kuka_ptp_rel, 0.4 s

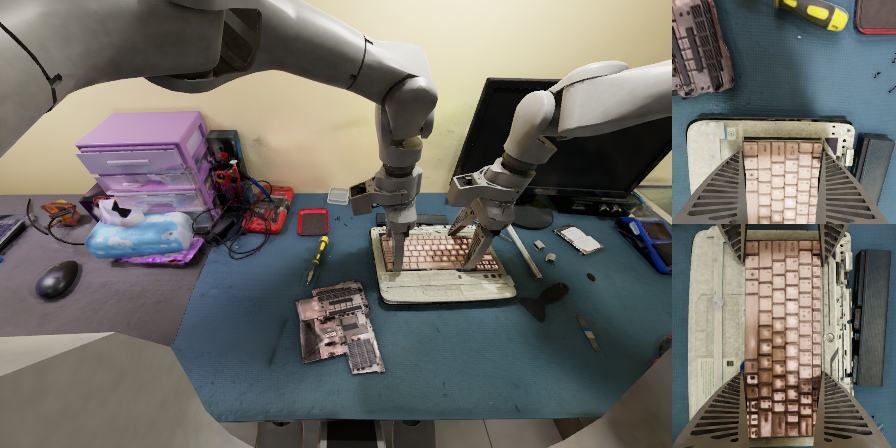R joints 48 -62 -141 -112 31 -32 50, 308 -281 46, 0 11 -99, 100 3 0, 96. L joints -31 -3 116 -78 99 -58 24, 304 -115 46, 1 -11 -99, 100 2 0, 97. Base. Head 0 44. Camera -119 24 571, 70 0 -72, 0 -100 -1

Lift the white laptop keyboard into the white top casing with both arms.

R: PTP_REL {A1 0.03, A2 -0.11, A3 -0.10, A4 -0.06, A5 -0.13, A6 0.11, A7 -0.16}
R: GRIP(115.2)
L: PTP_REL {A1 -0.10, A2 -0.17, A3 0.30, A4 0.48, A5 0.61, A6 0.12, A7 0.74}
L: GRIP(115.3)
SET_head({pan 0.00, tilt 0.17})
